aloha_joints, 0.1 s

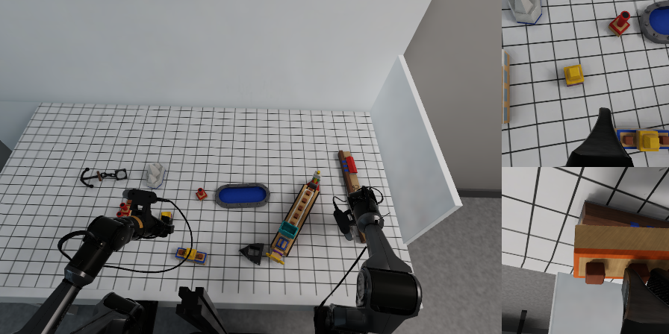R joints -6 84 -52 -28 51 -98, 284 -405 109, 13 -39 -91, 95 30 1, 13. L joints -21 53 -48 1 58 -12, 223 218 195, 51 -18 -84, -18 -98 10, 56. Camera -101 -35 988, 54 0 -84, 3 -100 2
[-0.370, 0.931, -0.834, 0.022, 1.009, -0.202, 0.56, -0.107, 1.461, -0.901, -0.488, 0.893, -1.714, 0.13]

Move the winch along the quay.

[-0.370, 0.931, -0.834, 0.022, 1.009, -0.202, 0.56, 0.017, 1.363, -0.764, -0.527, 0.898, -1.572, 0.00]
